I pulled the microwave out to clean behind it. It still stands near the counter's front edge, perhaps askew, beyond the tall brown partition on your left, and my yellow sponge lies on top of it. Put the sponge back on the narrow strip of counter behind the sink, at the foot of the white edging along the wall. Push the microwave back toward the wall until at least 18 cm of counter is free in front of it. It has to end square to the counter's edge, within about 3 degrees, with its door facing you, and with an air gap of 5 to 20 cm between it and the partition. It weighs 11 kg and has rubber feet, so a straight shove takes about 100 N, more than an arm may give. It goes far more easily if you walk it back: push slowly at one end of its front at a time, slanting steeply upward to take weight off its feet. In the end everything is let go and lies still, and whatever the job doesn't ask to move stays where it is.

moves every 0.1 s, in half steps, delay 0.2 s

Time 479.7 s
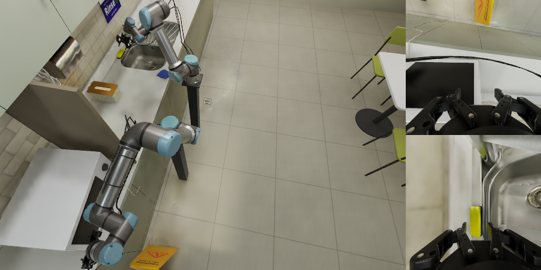C561 R306805651448585510583553483058 L356769243430571506493501400088

L508502501
L506502501
L504502501
hold
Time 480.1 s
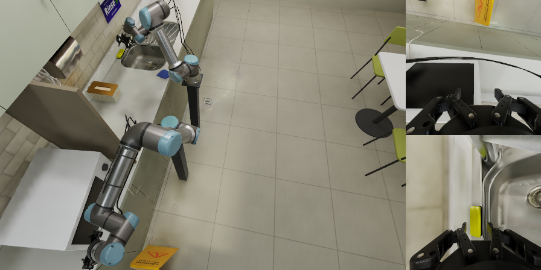C561 R306805651448585510583553483058 L357769243430571506493501400088

hold
L500504500498502498500
L500506500493504497500
L500508498487510494500
L498512498480518491500
L497514496471526487500
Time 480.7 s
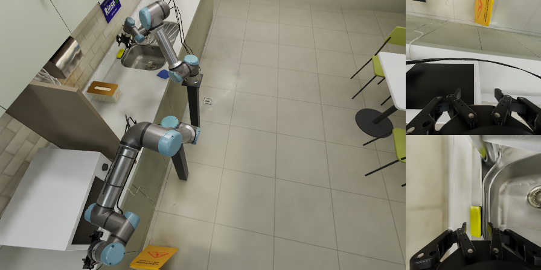C561 R306805651448585510583553483058 L358770243430572506492500400088

L497518496463536484500
L497520496456544482500
L499520494451552478500
L501522492447558475500
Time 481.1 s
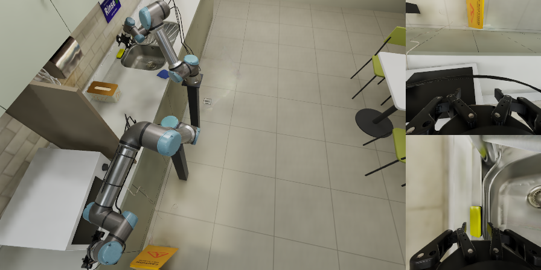C561 R306805651448585510583553483058 L358772243434575505482490402088

L502522491444564472500
L502520491442568470500
L504518489441574466500
L506516489443578466500
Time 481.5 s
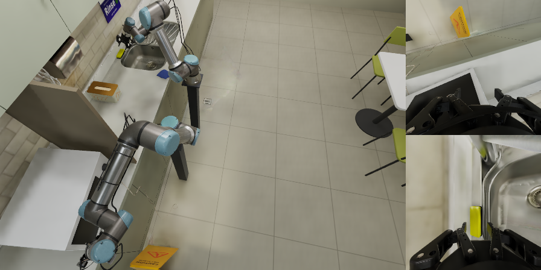C561 R306805651448585510583553483058 L358774242442581502462475411088

L508514488444580463500
L508510488446582463500
L510506488450582462500
L510504488455580464500
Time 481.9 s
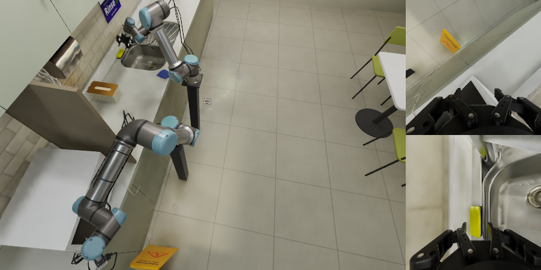C561 R306805651448585510583553483058 L359777241454589498433464435088

L510500488459578463500
L510498488463572466500
L508496488468566467500
L508494488472560471500
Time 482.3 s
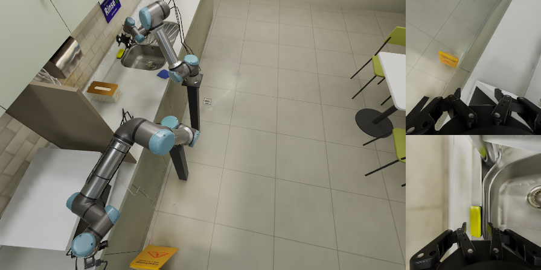C561 R306805651448585510583553483058 L361778240468594492409467473088

L506492491477552476500
L504492491482542479500
L503492493487530486500
L499494496490518492500
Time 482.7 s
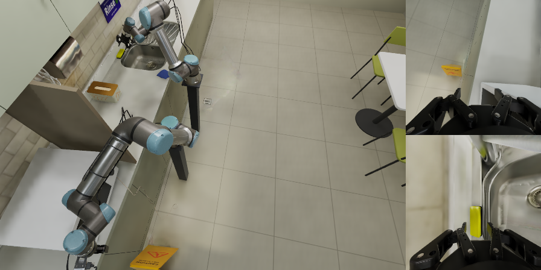C561 R306805651448585510583553483058 L362778238477597488403477501088

L499496496495510495500
L498496498495506497500
hold
hold
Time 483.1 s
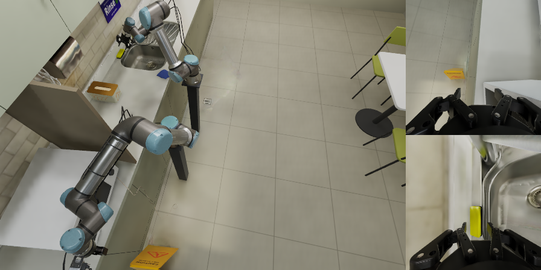C561 R306805651448585510583553483058 L362778238480597486402482511088

hold
L494500499
L492500499
L490500500
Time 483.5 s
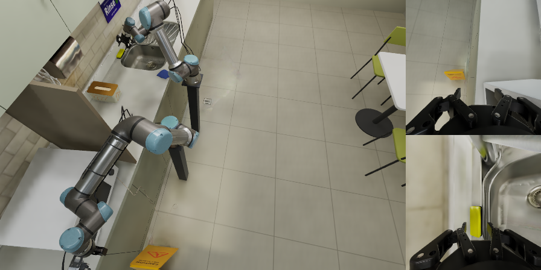C561 R306805651448585510583553483058 L362777238481597485402483513088

L490500500
L490500500
L490502500
L490502500
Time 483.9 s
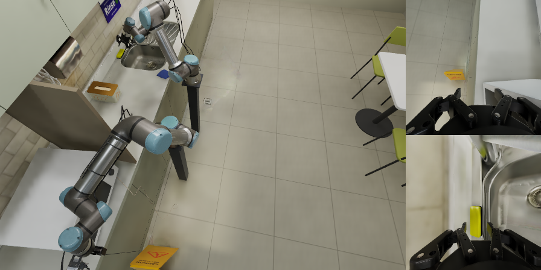C561 R306805651448585510583553483058 L361777238481597485402483513088

L490504500
L492504499
L492504499
L492504499
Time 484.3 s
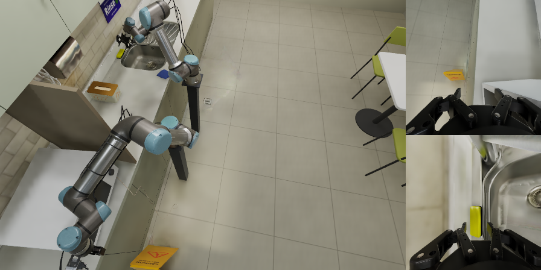C561 R306805651448585510583553483058 L360777238481597484402483513088

L492504499
L494504499
L496504499
L498504500
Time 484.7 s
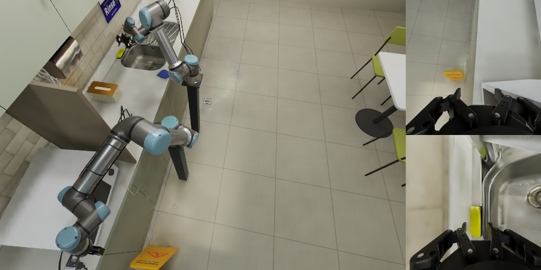C561 R306805651448585510583553483058 L359777238481597484402483514088

L498504500
L498504500
hold
L498502500
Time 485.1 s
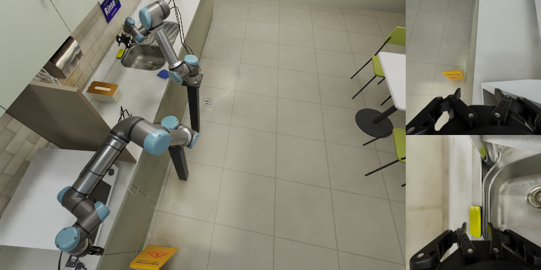C561 R306805651448585510583553483058 L358777238481597485402483513088

L496500501
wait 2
L496498501
L496498501
L496498501
L494498501
L494498501
L494498501
L492500501
L492500501
L492500501
L492500501
L492500501
L492498501
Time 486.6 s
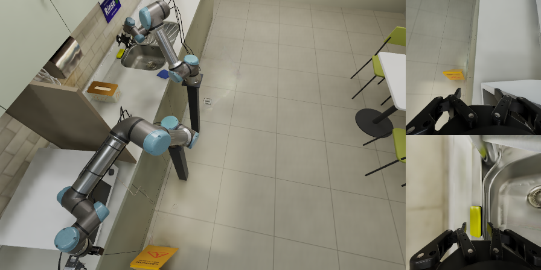C561 R306805651448585510583553483058 L358778238482597485402483512087

L492498501
L492498501
L492498501
L492498501
L492498501
L492500501
L492498501
L492498501
L492498501
L492498501
L492498501
L490498502
L490498502
L490498502
L490498502
L490498502
L490498502
L488498502
L488496502
L488496502
L488496502
L488496502
L488496502
L488496502
L486496503
L486496503
L486496503
L486496503
L486494503
L486494503
L486494503
L484494503
L484494503
L484494501
L484494501
L484494501
L484494503
L484494503
L484494503
L484494503
L484494503
L484494503
L484494503
L484494503
L484494503
L484494503
L484494503
L484494503
L484494503
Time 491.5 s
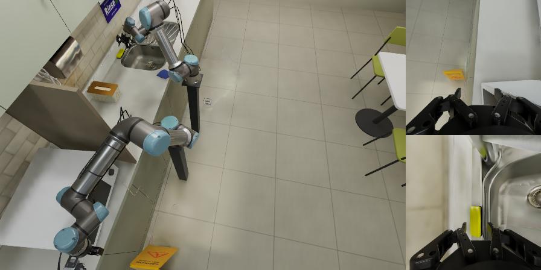C561 R306805651448585510583553483058 L358777238482597485402484512087

L484494501
L484494501
L482494501
L482494501
L482494503
L482494501
L482494503
L482492501
L482492501
L482492501
L482492501
L482492501
L480492502
L480492502
L480492502
L480492502
L480492502
L480492502
L480492502
L480492502
L480492502
L480492502
L478492502
L478492502
L480492502
L480492502
L480492504
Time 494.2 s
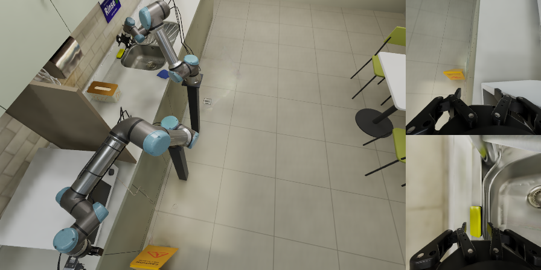C561 R306805651448585510583553483058 L358777238482597485402484512087

L480492502
L478492504
L478492504
L478492504
L478492504
L480492504
L480492504
L480492504
L478492504
L478492504
L478492504
L478492502
L478492502
L478492502
L478492504
L478492502
L478492502
L478492502
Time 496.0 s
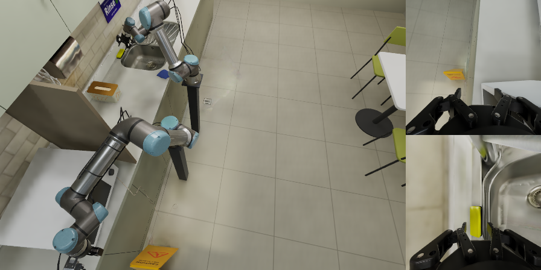C561 R306805651448585510583553483058 L358777237482597485402484512087

L476492504
L476490504
L476492502
L476492502
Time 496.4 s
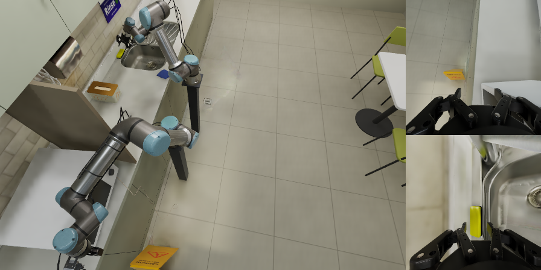C561 R306805651448585510583553483058 L358777237482597485402484512087

L476490502
L476490502
L476490502
L476492502
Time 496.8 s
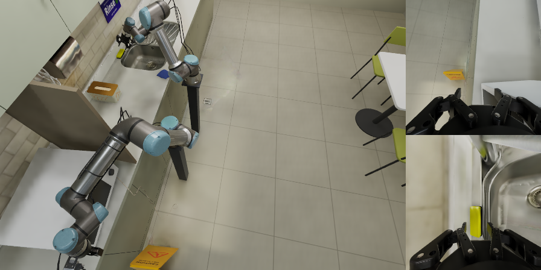C561 R306805651448585510583553483058 L358777237482597485402484512087

L476492504
L476492504
L476492504
L474492505
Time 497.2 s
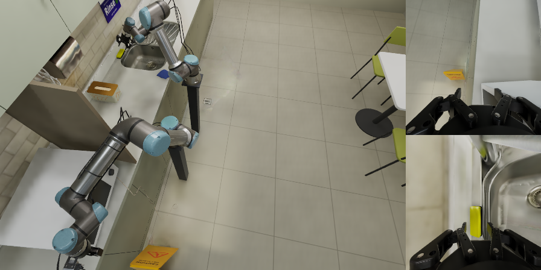C561 R306805651448585510583553483058 L358777237482597485402484512087

L476492504
L476492502
L476494502
L476494502
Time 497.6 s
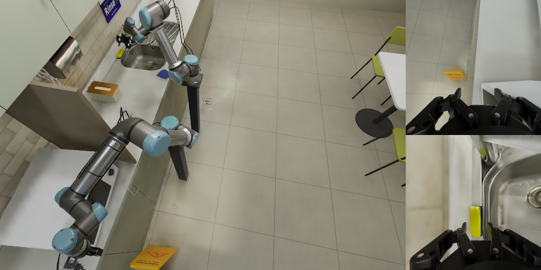C561 R306805651448585510583553483058 L358776237482597485402484512087

L476494504
L476494504
L476494504
L476494504
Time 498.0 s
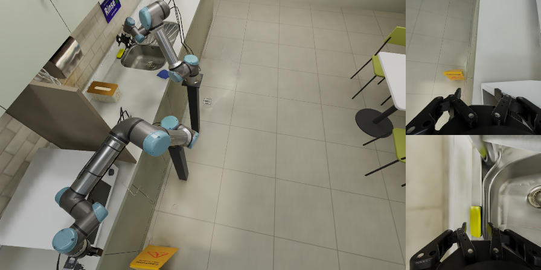C561 R306805651448585510583553483058 L358776237482597485402484512087

L476494504
L476494504
L476494504
L476494504
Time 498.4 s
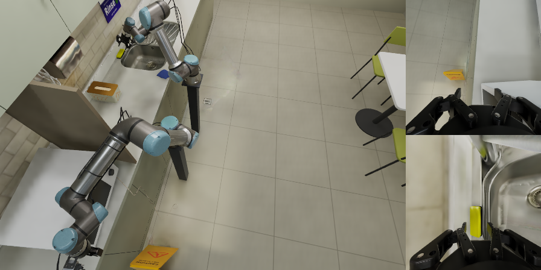C561 R306805651448585510583553483058 L358776237482597485402484512087

L476494504
L476494504
L476494504
L476494504
